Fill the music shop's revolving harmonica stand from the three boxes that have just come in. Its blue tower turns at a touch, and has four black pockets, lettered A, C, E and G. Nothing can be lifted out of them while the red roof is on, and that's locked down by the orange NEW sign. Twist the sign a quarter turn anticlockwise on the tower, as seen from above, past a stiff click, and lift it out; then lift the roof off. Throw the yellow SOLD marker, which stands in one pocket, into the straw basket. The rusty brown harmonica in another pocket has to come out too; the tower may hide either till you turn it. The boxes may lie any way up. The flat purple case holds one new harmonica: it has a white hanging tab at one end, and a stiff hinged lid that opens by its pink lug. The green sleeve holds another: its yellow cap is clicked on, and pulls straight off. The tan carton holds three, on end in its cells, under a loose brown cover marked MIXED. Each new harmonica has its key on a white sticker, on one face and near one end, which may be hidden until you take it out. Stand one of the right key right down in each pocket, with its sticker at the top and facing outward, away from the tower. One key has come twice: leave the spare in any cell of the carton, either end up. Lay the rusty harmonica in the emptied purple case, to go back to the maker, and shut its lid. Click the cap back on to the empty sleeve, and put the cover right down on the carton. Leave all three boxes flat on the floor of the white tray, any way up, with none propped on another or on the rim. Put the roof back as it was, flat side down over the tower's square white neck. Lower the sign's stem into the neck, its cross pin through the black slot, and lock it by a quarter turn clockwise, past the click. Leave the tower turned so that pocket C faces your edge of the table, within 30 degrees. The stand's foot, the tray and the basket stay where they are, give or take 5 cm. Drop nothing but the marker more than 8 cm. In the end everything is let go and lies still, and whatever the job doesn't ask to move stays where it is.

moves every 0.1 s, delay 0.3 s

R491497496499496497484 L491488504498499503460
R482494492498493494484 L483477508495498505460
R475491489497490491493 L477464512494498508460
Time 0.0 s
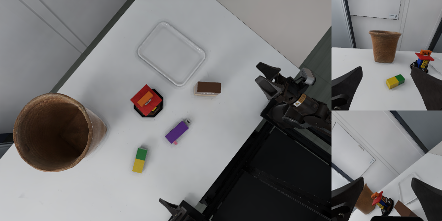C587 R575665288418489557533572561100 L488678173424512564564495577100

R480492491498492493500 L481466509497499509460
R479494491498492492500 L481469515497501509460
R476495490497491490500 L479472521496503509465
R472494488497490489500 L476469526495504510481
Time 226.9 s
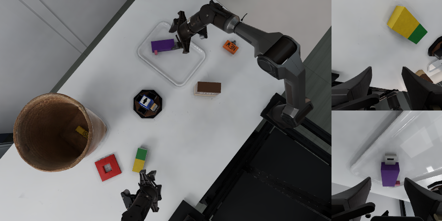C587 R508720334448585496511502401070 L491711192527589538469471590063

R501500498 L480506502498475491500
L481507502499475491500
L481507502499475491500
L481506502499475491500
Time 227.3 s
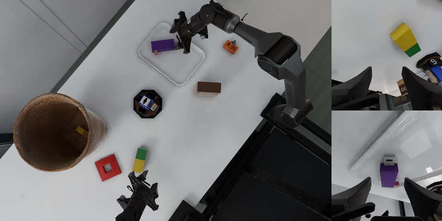C587 R509720334449586495512501401070 L485712192524587543443477579063

L480506501498475490500
L480506501498475490500
L480507501498475491500
L482507501499476492500
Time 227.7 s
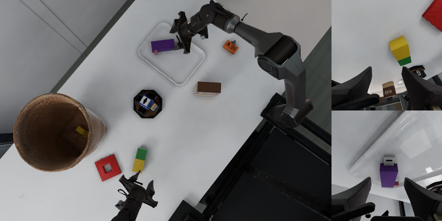C587 R509720334449586495512501401070 L480714192521586547422485561063

L486506501499482494500
L491507503499488495500
L494509504500492496500
L496510505500493497500
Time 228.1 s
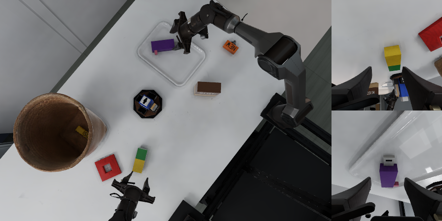C587 R509720334449586495512501401070 L475715192516585550408494540063

L496510505500494498500
L497511505499494498500
L499511505499495497500
L501509504499496498500
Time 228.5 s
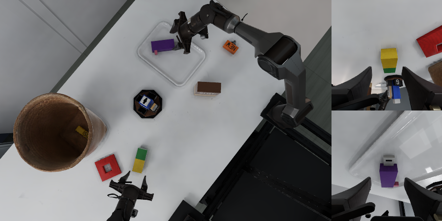C587 R509720334449586495512501401070 L472717193514585551405497531063

L502506503
L502505502
L503505501
L504505501
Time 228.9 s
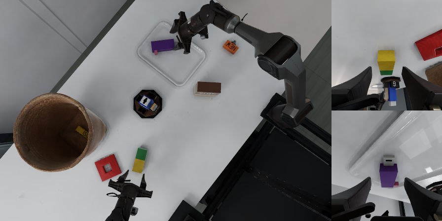C587 R509720334449586495512501401070 L471718194512585551404498527063

L504505501
L504505501
L504505501
L504505501
L504504500
L503503500
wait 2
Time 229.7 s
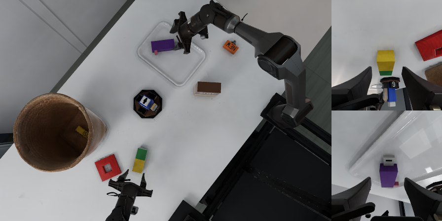C587 R509720334449586495512501401070 L471719194512585551403498526063

hold
L501509503
L501515506501500499500
L501514506
L501512506
L501511507
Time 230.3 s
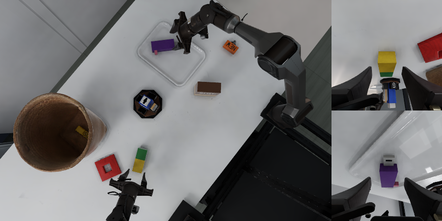C587 R509720334449586495512501401070 L472721195513585551403499525063

L501510507
L501507505
L501506504
L501506503
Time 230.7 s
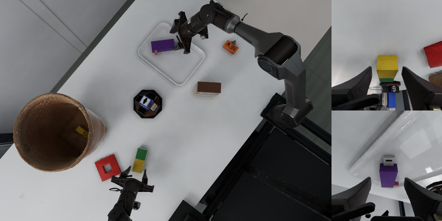C587 R509720334449586495512501401070 L472725197513585552403500524063

L501507504
L501507504
L501506504
L501504503
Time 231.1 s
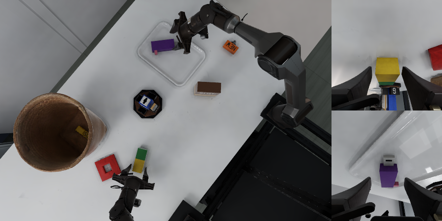C587 R509720334449586495512501401070 L473728199513585552403500524063

L501502501
hold
hold
hold
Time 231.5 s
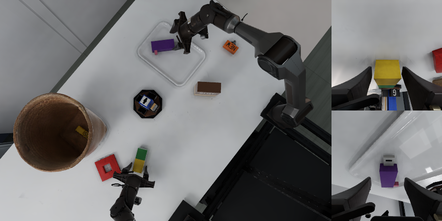C587 R509720334449586495512501401070 L473729200513585552403500524063

L500500500500501500460
L500500500500501500460
L500500500500500500460
L500500500500501500461
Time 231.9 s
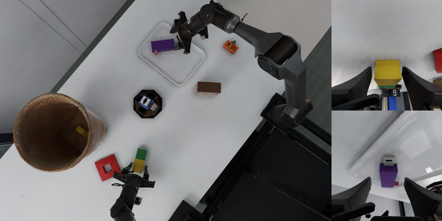C587 R509720334449586495512501401070 L473729200513585552403500525055

L500500500500501500461
L500500500500500500461
hold
hold
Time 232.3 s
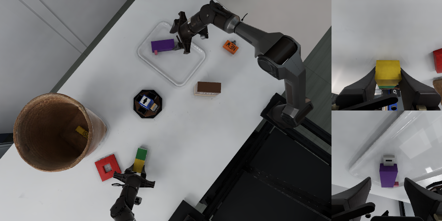C587 R509720334449586495512501401070 L473729200513585552403500525040

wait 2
L500487500
L500475500
L497472498498505506490
L493473498497510512490
L488478497495512517490
L485482497495513520490
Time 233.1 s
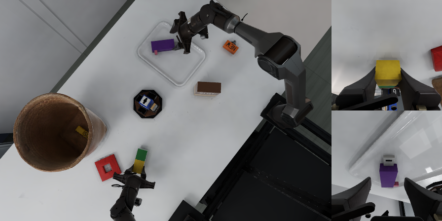C587 R509720334449586495512501401070 L473727199512586550403500525040

L481484497494513522490
L479483498494513522490
L479482499495514523490
L477481500495514523490
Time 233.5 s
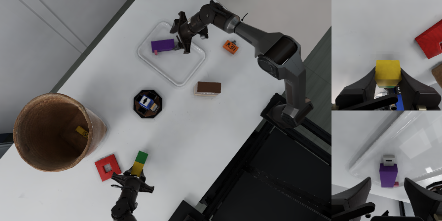C587 R509720334449586495512501401070 L471722197505590544408487538040

L477480501495514524490
L477479502495514524490
L477477504496515524490
L477476505496515523490
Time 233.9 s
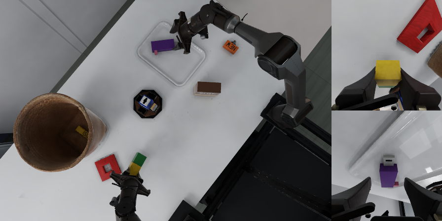C587 R509720334449586495512501401070 L467719196492592537420472553040

L478475507496515523490
L478473508496515524490
L479471510497515525490
L479470512498515525490
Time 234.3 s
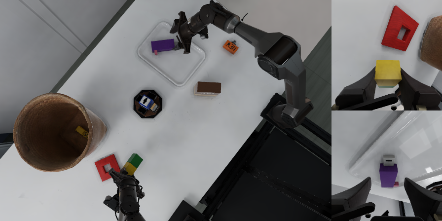C587 R509720334449586495512501401070 L461715196479591534437460567040

L482469513498515524490
L484470514497516523490
L487470515498516523490
L488469517498516523490
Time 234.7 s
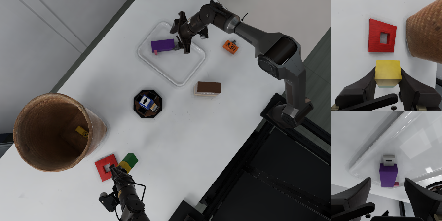C587 R509720334449586495512501401070 L457710199464587535460452578040

L490467519499517524490
L492466520499517524490
L494466521500517523490
L497466522500517523490
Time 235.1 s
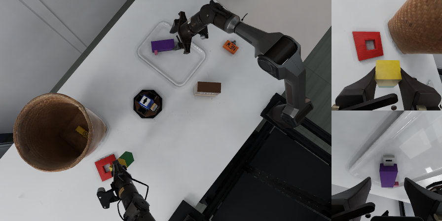C587 R509720334449586495512501401070 L454704203454580539485450585040

L500466524501518522490
L503466525501519522490
L501472519502513517490
L499478511503507511490
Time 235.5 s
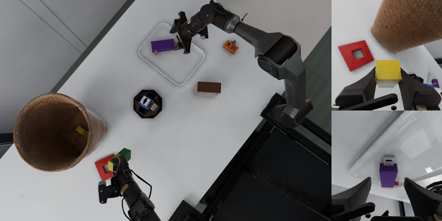C587 R509720334449586495512501401070 L453698208447571546511452587040

L497482506503503507490
L497484505503502505490
L497484505503502505490
L497484505503502505490
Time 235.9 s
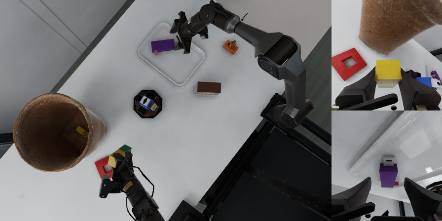C587 R509720334449586495512501401070 L454695213445565552528456585040

L496484505503502505490
L496484505503502505490
L496484505503501504490
L496484505504501504490
L497484505504501504490
L496484505504501504490
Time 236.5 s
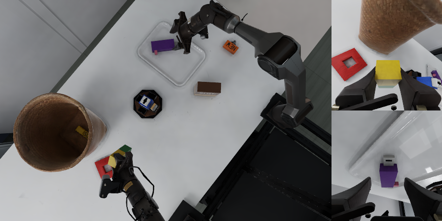C587 R509720334449586495512501401070 L454695213445565552529456585040

L496484505504501504490
L501478512503507510490
L506473519502513515490
L511469525502518519490
L514467527503520520490
L518469527503521520490
L521470527504521519490
L525472527504522518490
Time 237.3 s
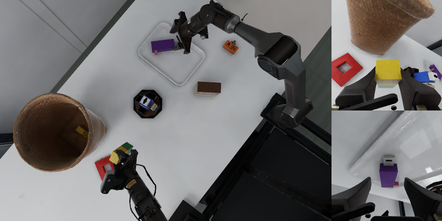C587 R509720334449586495512501401070 L457692217445560558544462581040

L527473526504522517490
L531475525503523517490
L534478524503522516490
L537480522504523515490
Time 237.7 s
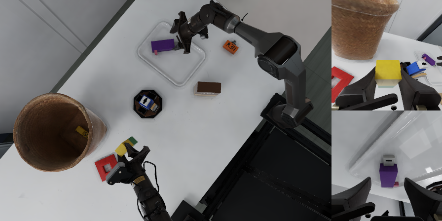C587 R509720334449586495512501401070 L464688225451552570568472568040

L538482520504523514490
L541484518504524514490
L544487517503525513490
L546490514503525512490
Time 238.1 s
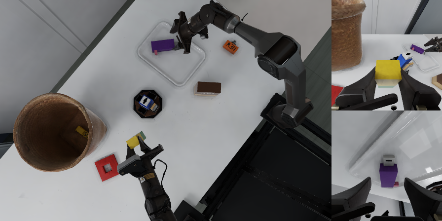C587 R509720334449586495512501401070 L474686231463547580585483549040

L547492512503525511490
L533490508504517508490
L533492506503517507490
L537496504503519507490
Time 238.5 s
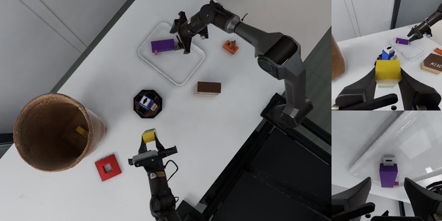C587 R509720334449586495512501401070 L488686235480545587597494525040

L532495503503516506490
L535497501502517505490
L538500500502518505490
L533500500502516504490
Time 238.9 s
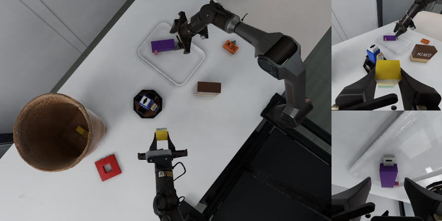C587 R509720334449586495512501401070 L498688236494544589600500506040

L535502498501518503490
L537505495500519503490
L534505495500517502490
L536508492500517501490
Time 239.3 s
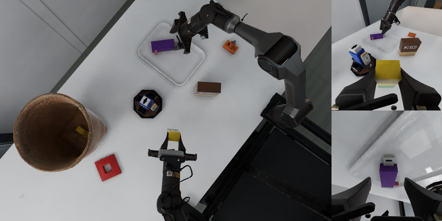C587 R509720334449586495512501401070 L509691236508546589599505489040

L537510490499518500490
L534509490499517500490
L534509488499517500490
L532509487499516500490
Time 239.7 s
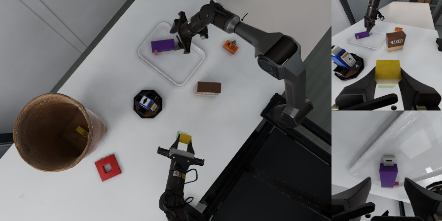C587 R509720334449586495512501401070 L519695233523549584595506471040

L529508487499515499490
L524506490499513499490
L518505493500510499490
L514505495501507499490
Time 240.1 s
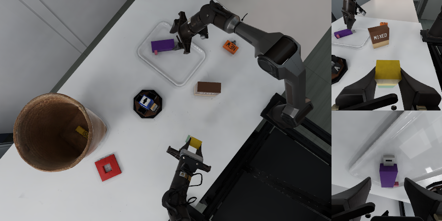C587 R509720334449586495512501401070 L529700229537552577589504455040

L511505496501505499490
L509504498501504498490
L507501500502503498490
L507500500502503498490
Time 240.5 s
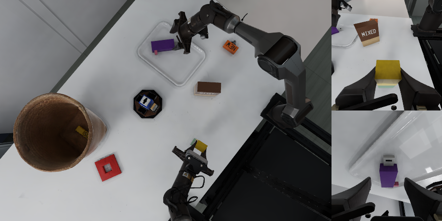C587 R509720334449586495512501401070 L534704225544554572584502446040

L507500500502503498490
L507501500502503498490
L506498501502502498490
L504496502503502498490
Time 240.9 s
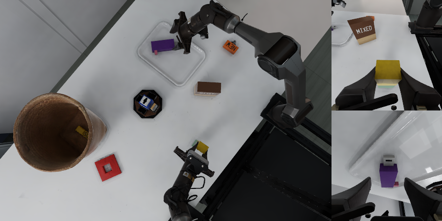C587 R509720334449586495512501401070 L536707224546555570583502444040

L503494502503501498490
L503493502503501498490
L502493503
L502493503
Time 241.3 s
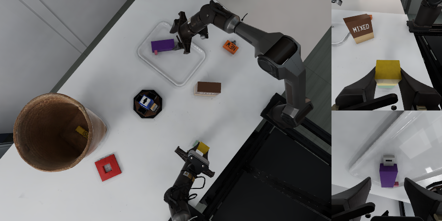C587 R509720334449586495512501401070 L537709224548555568581501442040

L502493503
L501493503
L501493503
L501493503
L502493503
L502493503
L501494503
L500495503
L500495503
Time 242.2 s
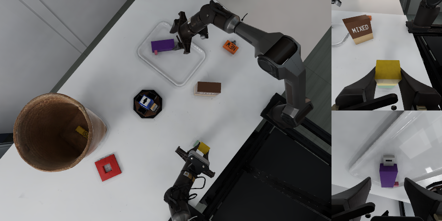C587 R509720334449586495512501401070 L538708224549554568581501442040

L500495503
L500495503
L500495503
L501495503
L501495503
L500495502
L499496502
L500496502
L500496502
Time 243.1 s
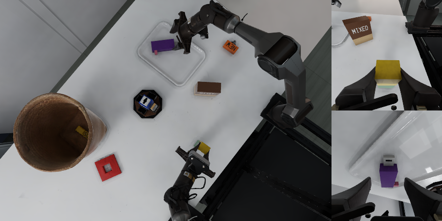C587 R509720334449586495512501401070 L538708224549554569581501441040

L500496502
L500496502
L500496502
L500496502
L500496502
L500497502
L500497502
L499498502
L499498502
L499498502
L499498502
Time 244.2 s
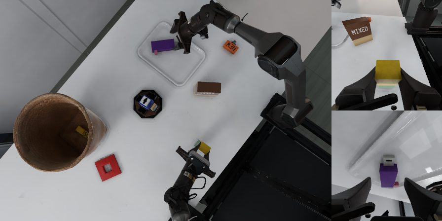C587 R509720334449586495512501401070 L538707224550553569581500441040

L499498502
L499498502
L499498502
L499498501
L499498501
R504489505507497501491 L499502502
R508477510515494501491 L499506502
R510471514522492500495 L499509501
R510470519525491500500 L499510501500499501490
R510473519525490499500 L500511500
R509476518525490498500 L500513498
R508477516525489498500 L501510497
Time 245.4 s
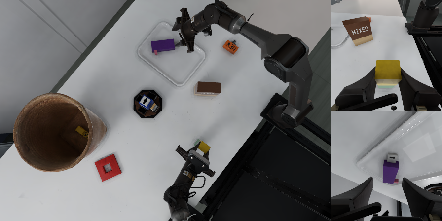C587 R512713336449586503518514403061 L538709225550552569581501441040

R508477516525489498500 L503506497
R507477514524489497500 L503503497
R506477514524489497500 L503503497
R505477512524488496500 L503503497
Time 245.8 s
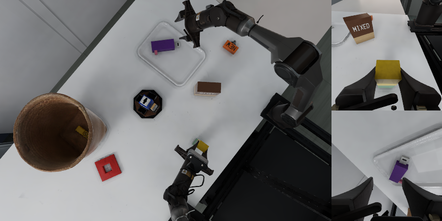C587 R515705341449584520529538412061 L537711225548553570582502442040

R504477511525487496500 L503503497
R504477510525487496500 L503503497
R503477509524487496500 L503503497
R502477507524487496500 L503503497
